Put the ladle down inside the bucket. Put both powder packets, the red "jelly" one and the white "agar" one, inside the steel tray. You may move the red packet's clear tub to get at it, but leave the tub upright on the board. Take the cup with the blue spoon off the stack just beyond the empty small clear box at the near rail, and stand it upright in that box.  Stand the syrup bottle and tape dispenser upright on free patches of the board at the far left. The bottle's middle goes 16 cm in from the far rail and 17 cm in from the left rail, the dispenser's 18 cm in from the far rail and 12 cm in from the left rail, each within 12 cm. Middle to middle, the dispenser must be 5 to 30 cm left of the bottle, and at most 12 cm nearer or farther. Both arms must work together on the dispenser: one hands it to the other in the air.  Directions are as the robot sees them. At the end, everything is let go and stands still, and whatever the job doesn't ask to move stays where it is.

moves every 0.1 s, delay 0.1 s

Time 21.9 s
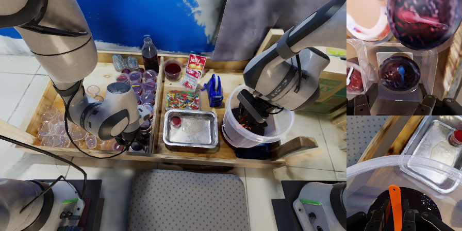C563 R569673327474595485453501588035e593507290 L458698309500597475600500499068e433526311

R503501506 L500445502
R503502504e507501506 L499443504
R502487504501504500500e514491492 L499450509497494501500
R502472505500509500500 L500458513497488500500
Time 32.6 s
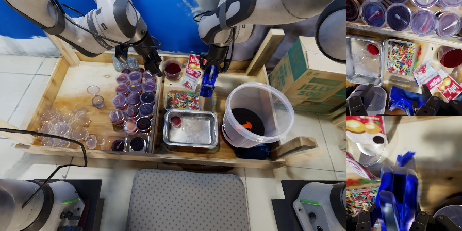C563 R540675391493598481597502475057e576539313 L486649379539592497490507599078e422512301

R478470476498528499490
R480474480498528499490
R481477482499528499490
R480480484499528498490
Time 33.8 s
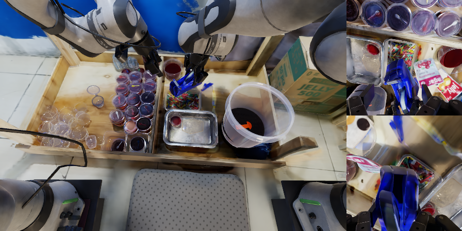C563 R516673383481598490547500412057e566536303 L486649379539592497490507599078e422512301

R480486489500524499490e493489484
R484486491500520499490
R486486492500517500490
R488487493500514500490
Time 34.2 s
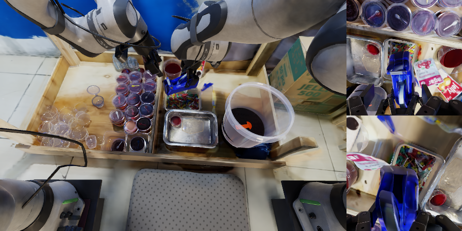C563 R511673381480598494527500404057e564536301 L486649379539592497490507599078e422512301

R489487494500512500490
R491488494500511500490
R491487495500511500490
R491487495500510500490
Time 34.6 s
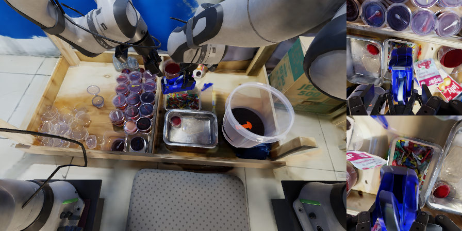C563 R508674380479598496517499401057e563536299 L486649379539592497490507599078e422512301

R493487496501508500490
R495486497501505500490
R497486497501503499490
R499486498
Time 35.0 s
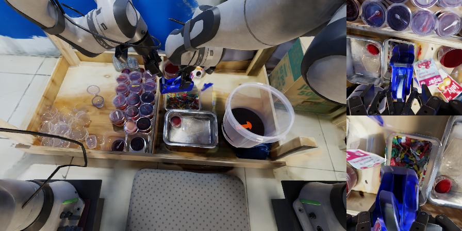C563 R506674380479598497512499401057e562537299 L486649379539592497490507599078e422512301

R500486498
R499486498
R499486497
R499488496
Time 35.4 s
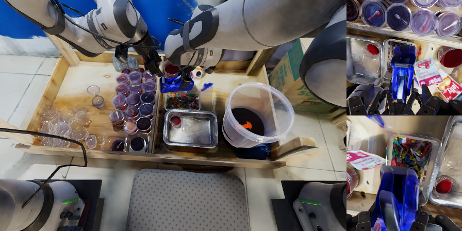C563 R506673381480598498511501401057e561536298 L486649379539592497490507599078e422512301

R500490495
R502493495
R503497496
R503499497
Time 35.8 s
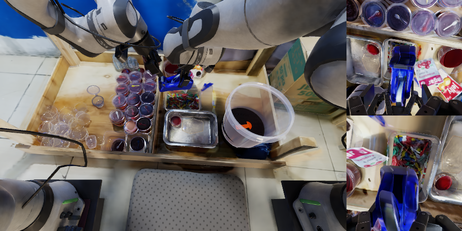C563 R505670380480598499510501401057e561535296 L486649379539592498490507599078e422512301

R502501498
R500501498
hold
hold
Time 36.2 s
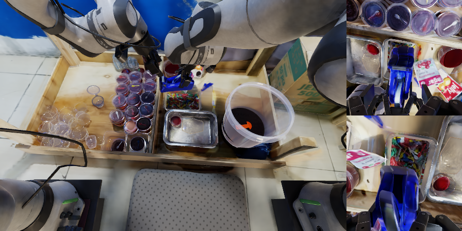C563 R506670379480598498510500400057e561534296 L486649379539592498490507599078e422512301

hold
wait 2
L505510498503500499500
L509519497505501499500
L512525495505502499500
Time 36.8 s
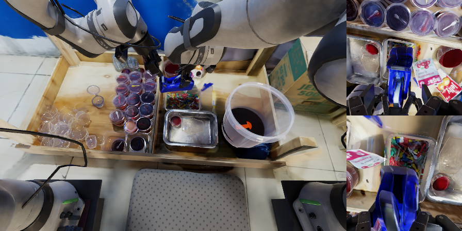C563 R506670379480598498510500400057e561534296 L486650379540592500489505599078e423512301

L514528495503502499500
L516533498
L517536501
L515529503
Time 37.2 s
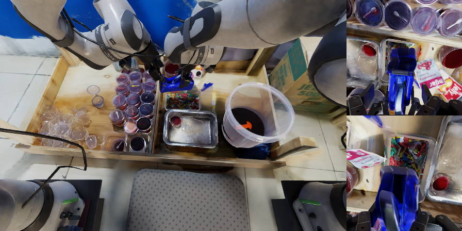C563 R506670379480598498510500400057e561534296 L488657376539592502489503599078e424515304

L518528506
L519525508
L520524508
R501502501 L517520507
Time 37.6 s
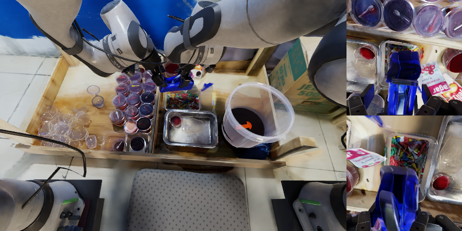C563 R506670379480598498510500401057e561534296 L490664376539592502489503599078e426519308

R501502501 L516518507
L515516507
L515515507
L515515506
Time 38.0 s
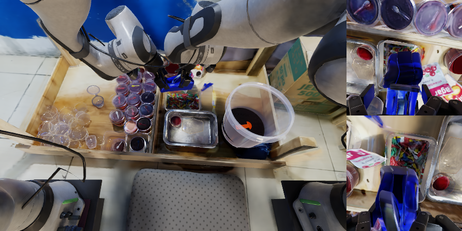C563 R506670379480598498510500401057e561534296 L492668377539592501489503599078e427522311

L514513506
L514513506
L513513506
L513512506
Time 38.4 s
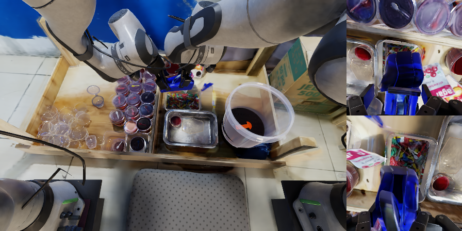C563 R506670379480598498510500401057e562534296 L493670377539592501489503599078e428524312

L511510505
L511508505
L510506505
L510505505
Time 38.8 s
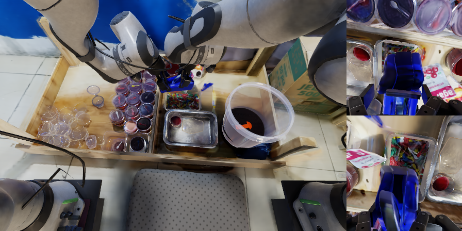C563 R506670379480598498510500401057e562534296 L494671377539592501489503599078e428526313

L510505505501502499460
L508505504501501499460
L506504503501501499460
L503503502500500499460
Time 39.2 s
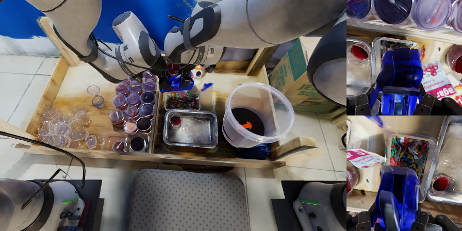C563 R506671379480598497511500401057e561534297 L496672378540592502490502600058e429527314

L501501499500501500460
R498497501 L500500499500500500460
R497497501 L500499499500500500460
R497497501
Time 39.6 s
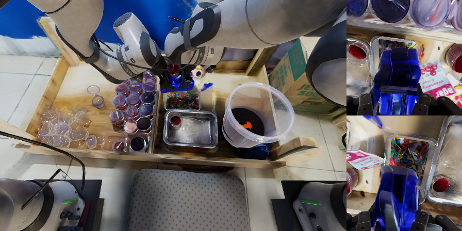C563 R506671380480598498511500401057e561535297 L496673379540591502490502600058e429528314

R497497501
R497497500
R497497500
R497497500
R497497500
R497497500
R497497500
R497497500
R498497500
R498498500
R498498499 L500499498
R498498499 L500499498
R499498499500500501521 L500499498
R499498499500500501521 L501499497
R499499499500500501521 L501499497
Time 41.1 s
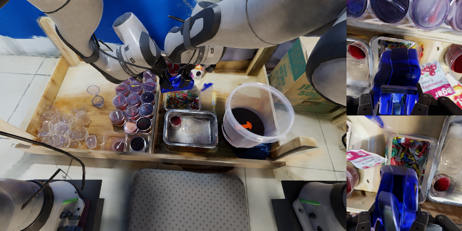C563 R505669380479598498511500401064e562534297 L496673379540591502490502600058e429528314

R504503497499501500514 L501498498
R511512494498501498505 L502494500
R515517493498501497500 L501491503
R514517493498501497500 L500491504
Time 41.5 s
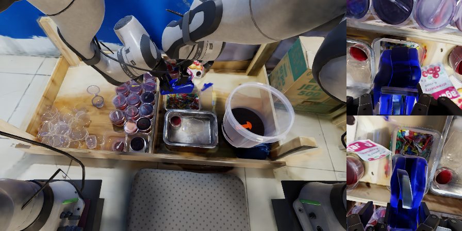C563 R503667381478597499511501401078e562533296 L496675377540592501491503600058e429528315

R511514495 L499491504
R506508499 L499492503
R502503501 L498494502
R500499503 L498497500
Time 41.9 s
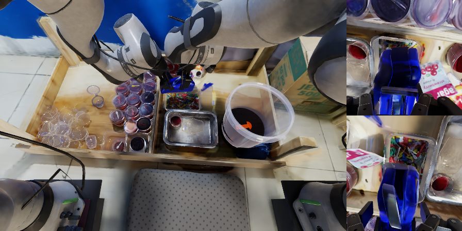C563 R506671379480598497511499401078e562534297 L497673379541591503491501600058e429528314

R499498503 L497500498
R501483503 L497501497
R504469502 L497502497
R504464501 L497502497
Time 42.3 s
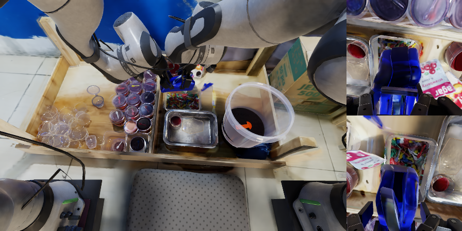C563 R507669380480598498510500401078e562533296 L497672379541591503491501600058e429527314

R508455498 L498501497
R513451493 L499500498
R514456491
R519466492499495499500 L485499502499496500490
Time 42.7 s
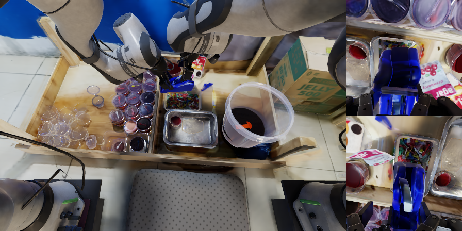C563 R508657384478598500510502401078e565528294 L496673378540591502491502600058e429527314

R522476494500491498500 L471497505499492500490
R525484497500486498500 L458496507499489500490
R525492500501483498500 L450495508500488500490
R525496503501481498500 L449495508501487500490
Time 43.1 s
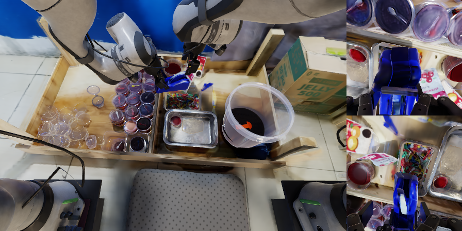C563 R513652385478598501519505402078e568524294 L487673380540592504480504598058e425526314

R523499505502480499500 L452494507501488500490
R517500502502479499500 L454494506501488500490
R511500500502479499500 L455494506501488500490
R507501498502479499500 L456494506502489500490
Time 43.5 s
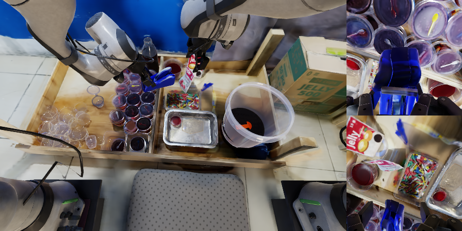C563 R519653389479598501536509407078e570524296 L471672382539592509466506594058e418523314

R504502498503479499500 L456494506502489501490
R503502499503478500500 L456494507502489501490
R503503501503479500500 L456494507501489501490
R504504504504479500500 L456494508501488500490
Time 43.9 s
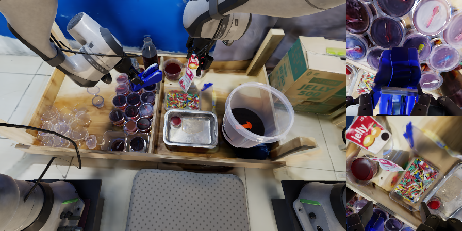C563 R520654389479598500553511416078e572524297 L457671384537592513453506588058e412521313

R503505506505479499500 L455494509502488500490
R502505507505479499500 L455494509502488501490
R501506508505479499495 L455494509502489501490
R500508510506479500495 L455494509501489501490
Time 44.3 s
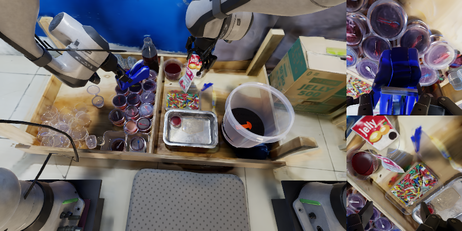C563 R521655390479598499568514428076e573524299 L442670386535592518441507580058e407519311

R500509511506479500500 L455494509501489501490
R500510512506479500500 L454495509501488501490
R500509512506479499500 L453495509501488501490
R500509512506480499500 L454496509501488501490
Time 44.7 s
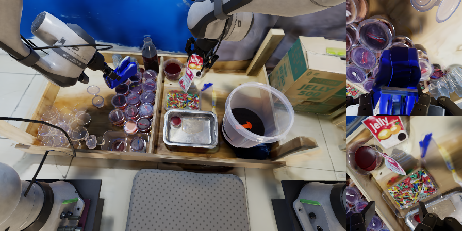C563 R522657391479598500581518443072e574525301 L428670388532592522430507571058e402518310

R500509512506480499500e507509514 L453496509501488501490
R499509512506479500500e508509515 L453497509501488501490
R499509512505479500500 L454497509500488501490
R500509513505479500500 L454498510500489500490
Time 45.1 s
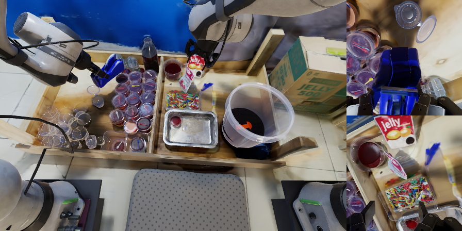C563 R523659393479598500590520460072e576527304 L413669389528593526421506562058e398518309

R500509513506480500500 L454498511501490500490
R499509513506480500500 L456498512501491499490
R499509512506479500495 L455499514501491499490
R499509512506479499495 L455500515501491499490
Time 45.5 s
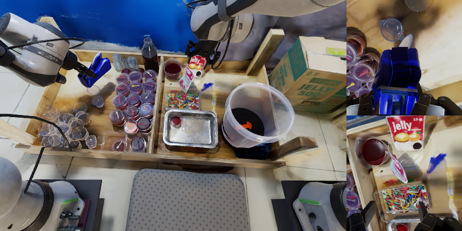C563 R524661395478598501595522479071e577528306 L398669390523593528415505553058e395518309

R499509513506479500500 L456501516501491498490
R499509513506479500500 L456502516501491498490
R499509513506479500500 L455504516501491498490
R499509513506480500500 L454506517501491499490
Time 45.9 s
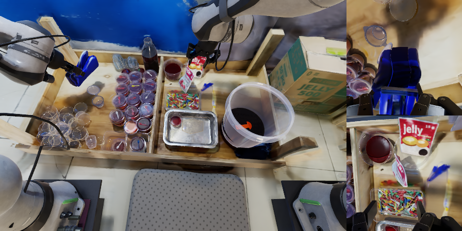C563 R525663397478598501597522498067e579530308 L384668391521593531410506543058e391518308

R499509513506478500500 L454510517501491499490
R499510514507477500500 L453513517501491499490
R498509513506480500500 L461514516501492499490
R499510514507478500500 L470517515500494499490
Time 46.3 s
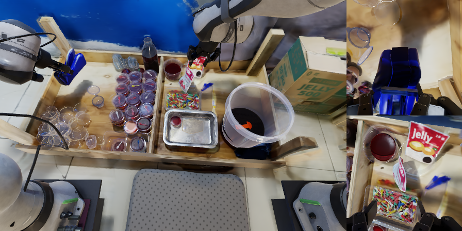C563 R526665399477597501596522518067e580532311 L371669393517593533406505534058e388519309

R499511515507475500500 L477519515500495499490
R499511515508473500495 L484531515500497499490
R500511516508473500495 L486543514
R499509514506479500500 L488542513
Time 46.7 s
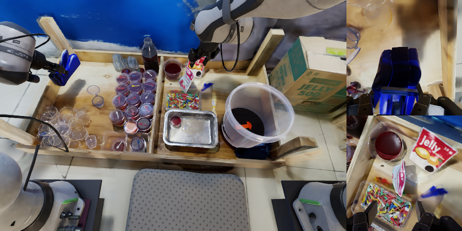C563 R527667401477597501589520542062e582534314 L365673393517593533405507529058e384524311

R499509514506479500500 L491549513
R498509514507478501500 L494553513
R497508513506480501500 L496547514503501502490
R498509513506480501500 L497549513502501502490
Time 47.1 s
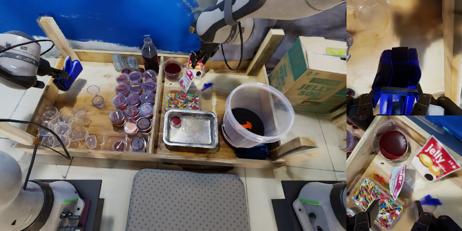C563 R528669403476597501579518559062e584536316 L365684394518593533405508529058e380532316

R499509514506479500500 L497551512502501502490
R498508513506481500500 L496548512502501502490
R498507512505483500500 L496547511502501502490
R497505510504488501500 L496539511502501502490
